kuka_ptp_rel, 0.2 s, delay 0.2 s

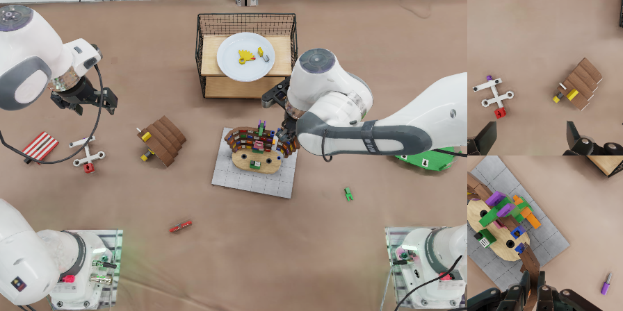R joints 43 5 6 -131 1 134 11, 326 -125 160, -3 -3 -100, 63 -78 0, 11. L joints -46 -34 27 -148 15 117 -30, 359 415 278, 0 1 -100, 1 -100 -1, 78. Camera -41 28 1065, 32 2 -95, -1 -100 -3

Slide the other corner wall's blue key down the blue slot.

R: PTP_REL {A1 0.26, A2 0.42, A3 -0.04, A4 -0.11, A5 -0.47, A6 0.80, A7 0.86}
R: GRIP(0.0)
